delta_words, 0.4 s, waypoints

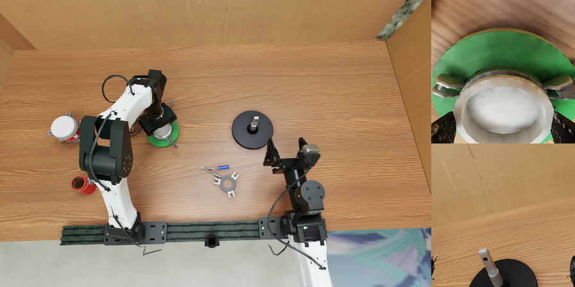R 201 715 244, -13 5 99, 95 28 11, 96. L -211 869 353, -1 100 -9, 80 6 60, 72. Camera 907, -1 95 32, 100 1 0

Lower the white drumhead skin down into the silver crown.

R right 0 L left 3 down 8 near 3 tipaway 3 ccw 1 tipright 1 close 41
